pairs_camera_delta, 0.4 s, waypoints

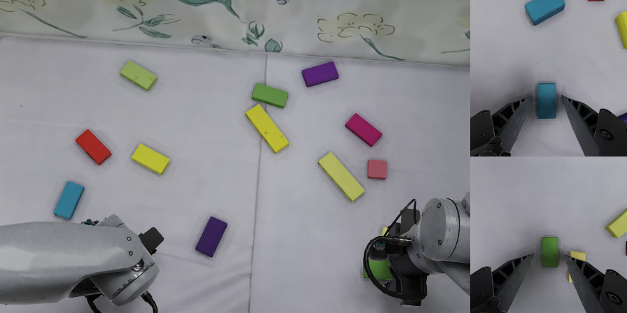R 241 174 1054, -18 31 93, 8 -94 33, 51. L -174 181 1079, -12 20 97, 74 -63 22, 51. Camera 1097, 0 -33 -94

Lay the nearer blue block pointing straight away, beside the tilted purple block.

R: position x=+0 y=+0 z=+0 rotation rx=+0.2 ry=+0.0 rz=+0.1 grip=-1 | L: position x=+0 y=+2 z=+3 rotation rx=+0.0 ry=+0.0 rz=+0.1 grip=-1
